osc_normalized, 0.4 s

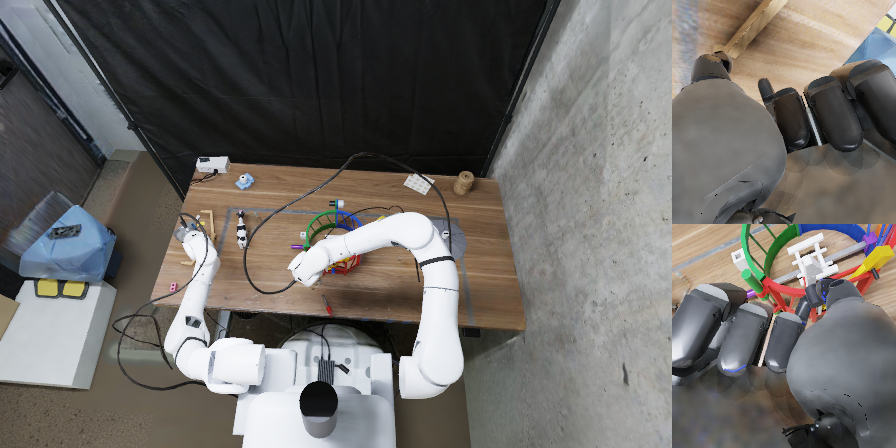R 424 61 194, 86 -36 -36, -2 -73 68, 11, tips -67 -153 227, -66 -171 227, -31 -138 134, -12 -143 127, 7 -146 125. L 558 561 65, 0 -7 -100, 45 89 -6, 35, tips -54 149 220, -53 193 221, -18 147 127, 0 153 117, 17 159 112. Camera -125 -11 1378, 51 2 -86, 5 -100 1

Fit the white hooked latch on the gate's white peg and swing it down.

[0.006, 0.015, 0.012, -0.051, -0.004, -0.004, 1.00, 0.000, 0.000, 0.000, 0.000, 0.000, 0.000, 0.000, 0.000, 0.000, 0.000, 0.000, 0.000, 0.000, 0.000, 0.000, 0.000, 0.000, 0.000, 0.000, 0.000, 0.000, 0.23, 0.000, 0.000, 0.000, 0.000, 0.000, 0.000, 0.000, 0.000, 0.000, 0.000, 0.000, 0.000, 0.000, 0.000, 0.000]
